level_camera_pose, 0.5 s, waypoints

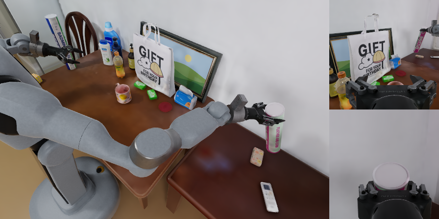R 517 558 476, 99 12 11, 11 0 -99, 68. L -444 569 870, 96 26 6, 6 0 -100, 101. Camera 867, 3 75 66, 100 -4 0
R629640369599512511511500401068 L389642467596526506506500400101

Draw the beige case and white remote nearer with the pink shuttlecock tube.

R632640367599511508508500400027
